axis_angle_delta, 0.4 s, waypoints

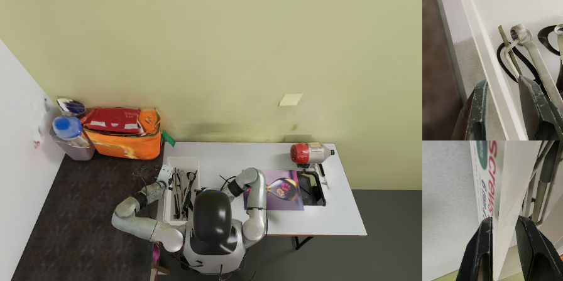R 221 62 98, 32 41 -85, -6 91 41, 17. L 299 219 106, 66 -11 -75, -28 -96 -10, 24. Camera -152 21 1124, 56 -1 -83, 0 -100 1

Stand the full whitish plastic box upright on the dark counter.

right position: 0.0 0.1 0.0; rotation: 1.00 -0.09 0.03 0.5; gripper: 0.0
left position: 0.0 0.1 -0.1; rotation: 0.53 -0.22 -0.82 0.5; gripper: 0.0
